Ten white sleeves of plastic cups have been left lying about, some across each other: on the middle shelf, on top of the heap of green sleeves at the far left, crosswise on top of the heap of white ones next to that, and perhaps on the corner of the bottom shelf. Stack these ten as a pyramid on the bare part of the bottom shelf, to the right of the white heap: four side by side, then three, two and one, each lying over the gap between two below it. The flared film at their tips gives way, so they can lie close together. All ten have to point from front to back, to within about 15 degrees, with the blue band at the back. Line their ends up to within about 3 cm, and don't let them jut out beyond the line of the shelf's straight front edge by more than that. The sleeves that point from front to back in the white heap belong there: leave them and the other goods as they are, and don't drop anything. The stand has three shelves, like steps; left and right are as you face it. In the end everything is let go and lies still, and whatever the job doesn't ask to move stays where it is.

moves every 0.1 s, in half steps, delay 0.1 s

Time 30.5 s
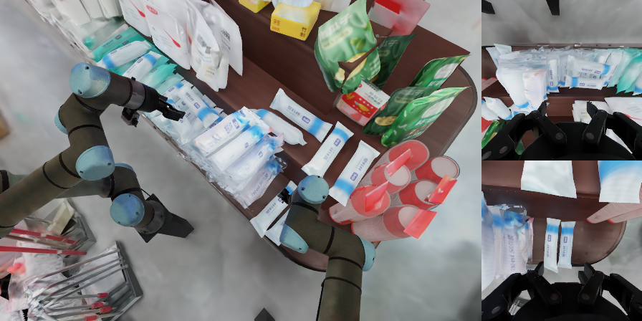C568 R542727292500600500575500434088 L436669367533587536428499569087

R560458598
R568456607
R572458612500498500500
R575460612
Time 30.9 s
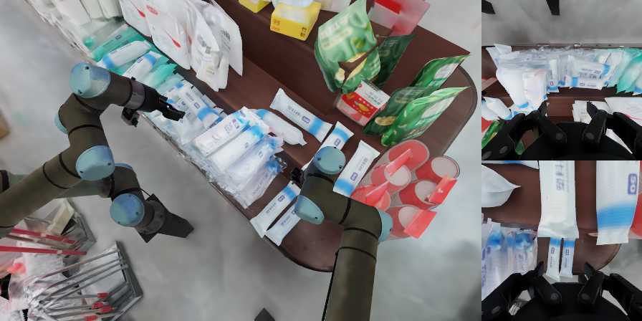C568 R554719310500600500575500434088 L436669367533587536428499569087

R575464609
R574468602500498500500
R572476594
R566482583500496500500
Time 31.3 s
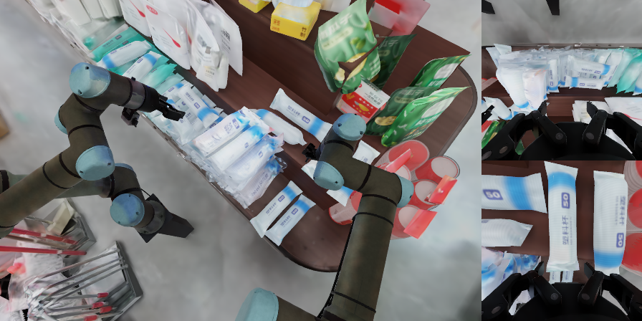C568 R567712329500600500577500436088 L436669367533587536428499569087

R560488573
R552492561
R546498548
R537500537498498501500
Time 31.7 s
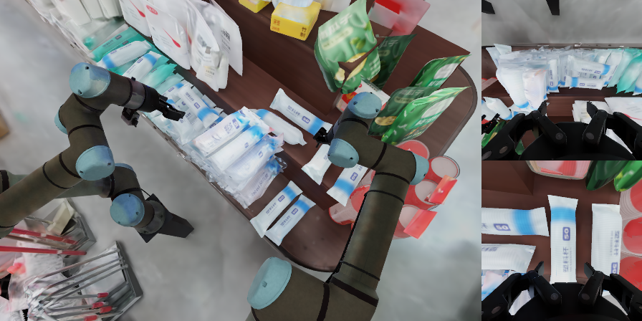C568 R576710341500600501577500437088 L436669367533587536428499569087

R526504525
R516504515
R507504505
R503502500
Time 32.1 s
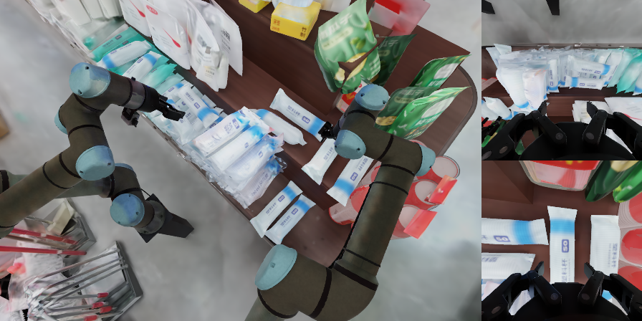C568 R580710344500600500578500437088 L436669367533587536428499569087

hold
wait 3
R502512509
R503520516500498500500
R504526520
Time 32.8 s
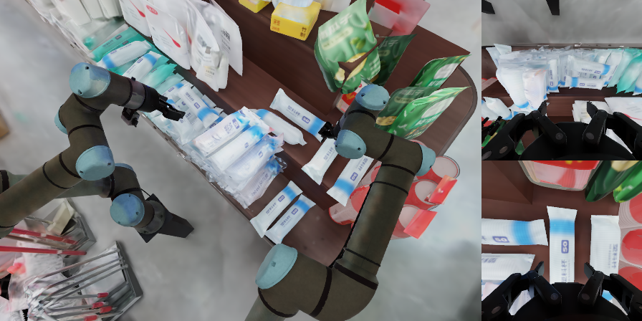C568 R580711345500600500578500437088 L436669367533587536428499569087

R500526513
R500530506
R497534500
R497528500
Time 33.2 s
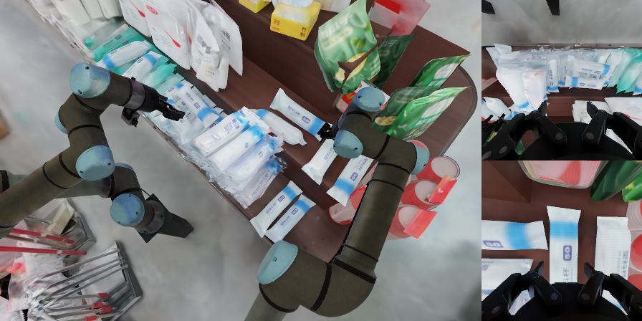C568 R581718347499600500578500438088 L436669367533587536428499569087

R497524500
R498522501
R498518501
R498512501
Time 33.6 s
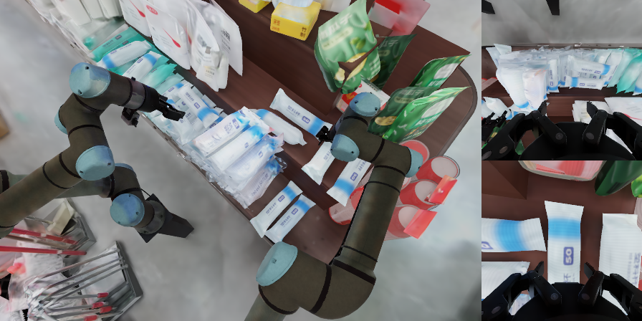C568 R581723347500600500578500438088 L436669367533587536428499569087

R497506500500498500460
R497500500502498499460
R498498501502498499460
R498496501502500499460
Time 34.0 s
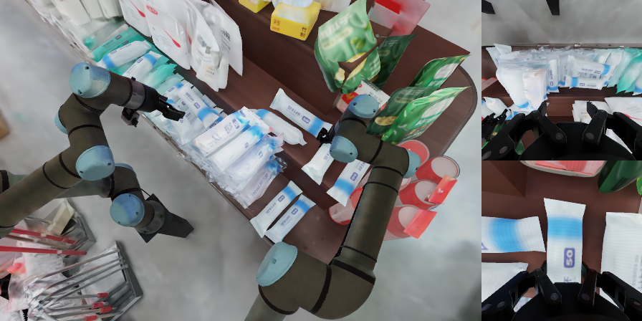C568 R581724347500600500579500438069 L436669367533587536428499569087

R498496501500500500460
R497498500500500500460
R498488494500500500460
R500478487
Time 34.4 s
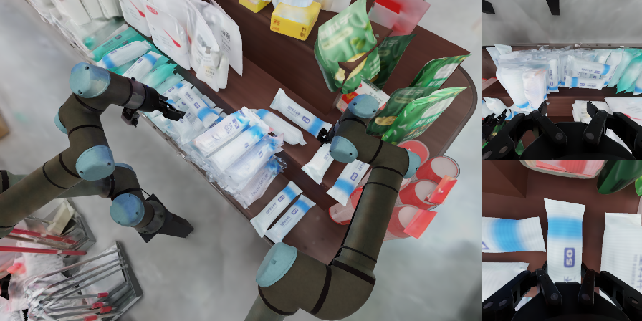C568 R581724347500600500579500438067 L436669367533587536428499569087

R501466483
R503466482
R503468482500498500490
R503474485
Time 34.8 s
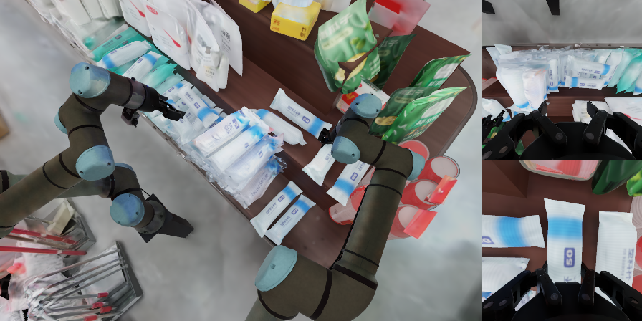C568 R581719344500600500579500439067 L436669367533587536428499569087

R502482490
R502492496
R502494499
R502496499
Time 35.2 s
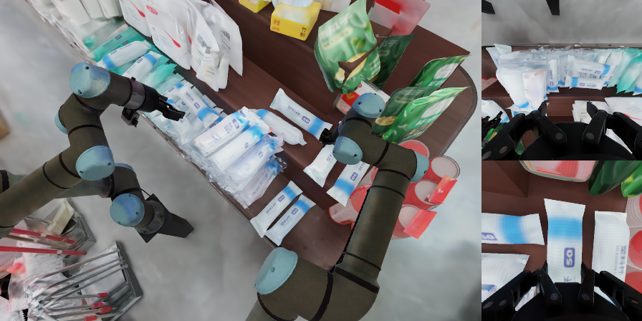C568 R581717343500600500579500439067 L436669367533587536428499569087

hold
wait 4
R497498497
R490496488
R479492473500496500490
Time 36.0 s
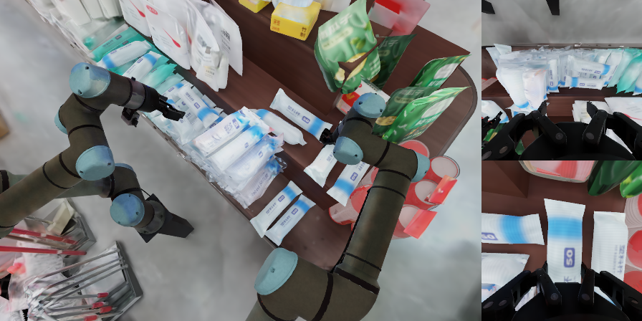C568 R581716342500600500579500439067 L436669367533587536428499569087

R468488456
R456484443500492500490
R446486428500492500490
R439490413500490500490
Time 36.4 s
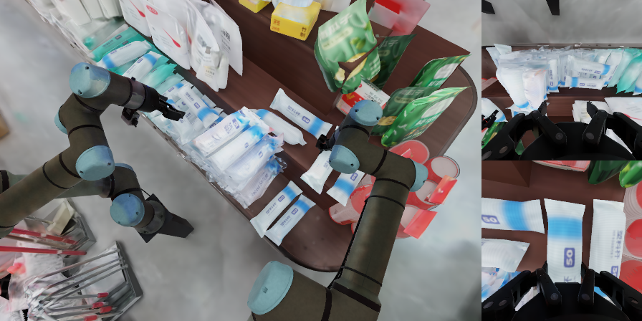C568 R574714332500600500582500442067 L436669367533587536428499569087

R431496398500492500490
R425504388500492500490
R420510379500490500490
R418518373500490500490
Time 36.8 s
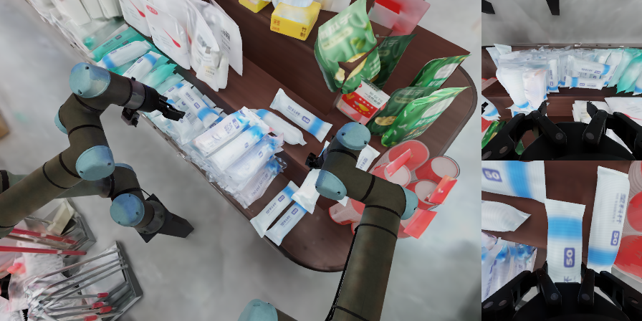C568 R561714313500600500585500447067 L436669367533587536428499569087

R419526369500490500490
R422532372500492500490
R428536380500492500490
R437536393500492500490
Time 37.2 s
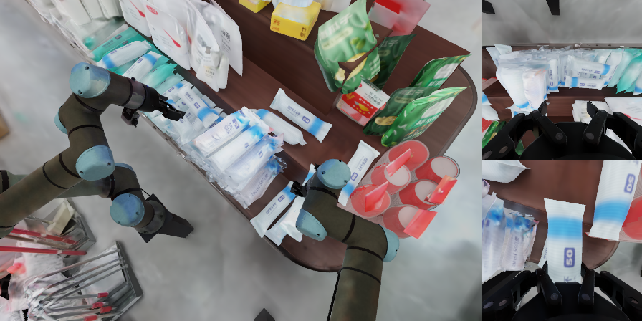C568 R547719289500600500587500451067 L436669367533587536428499569087

R449534410500492500490
R460528432
R474518457
R487508482
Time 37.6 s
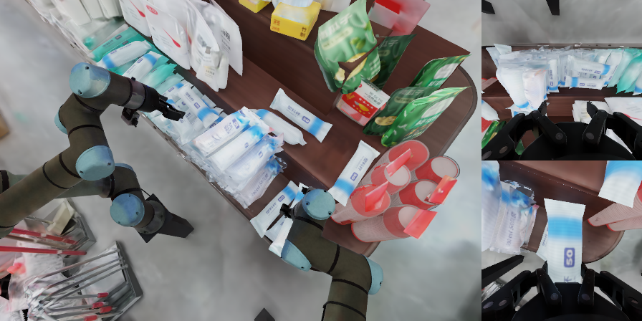C568 R540724277500600500589500454067 L436669367533587536428499569087

R496502495
hold
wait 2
R507516502
R526554506500506500490
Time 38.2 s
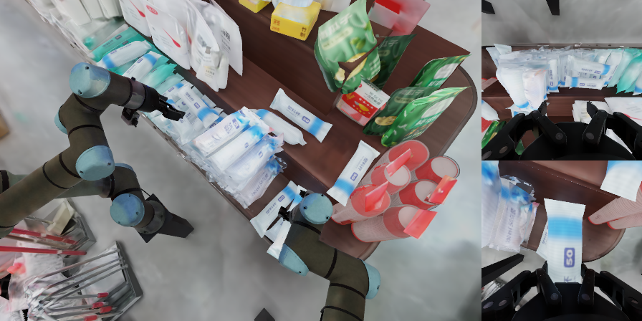C568 R539725275500600500589500454067 L436669367533587536428499569087

R552610508500516500490
R572658501500524500490
R579688488498528501490
R577698471498528501490
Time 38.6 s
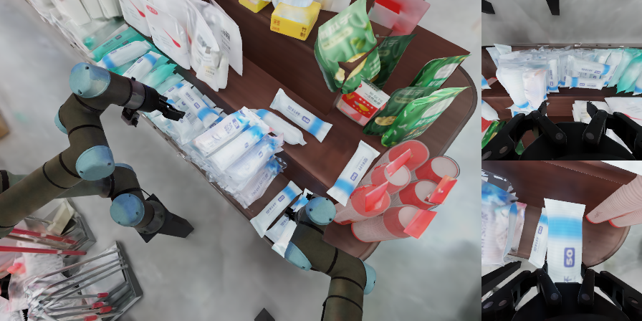C568 R550749276500600501583500444067 L436669367533587536428499569087

R567690456498528501490
R551666446500526500490
R535628449500522500490
R518582463500514500490
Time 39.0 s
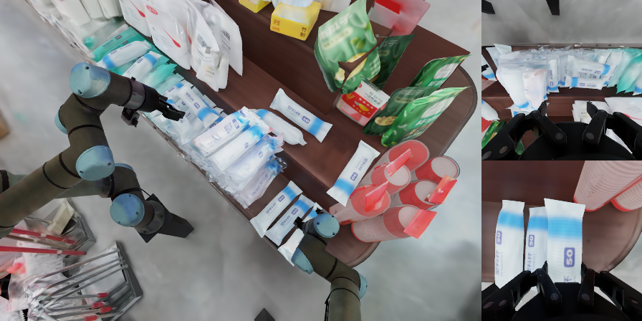C568 R560779268500600501573500431067 L436669367533587536428499569087

R508536482498506501490
R502512493
hold
hold
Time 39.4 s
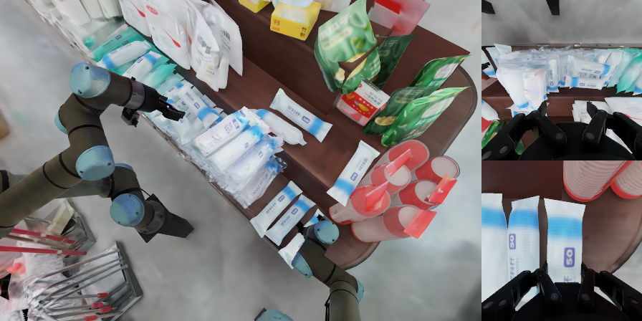C568 R561784265500600500571500429067 L436669367533587536428499569087

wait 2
R501508510
R501516520
R502520527
R501520526
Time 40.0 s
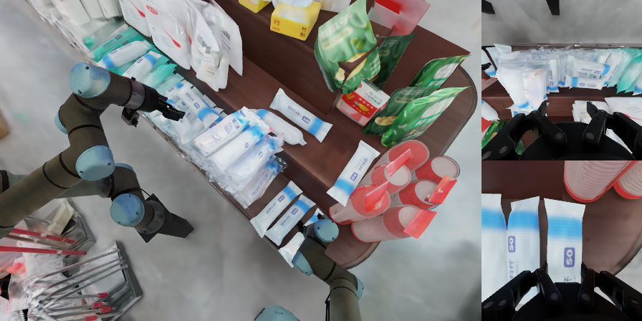C568 R562786268499600500571500429067 L436669367533587536428499569087

R499520527
R500518524
R499514517
R497510508
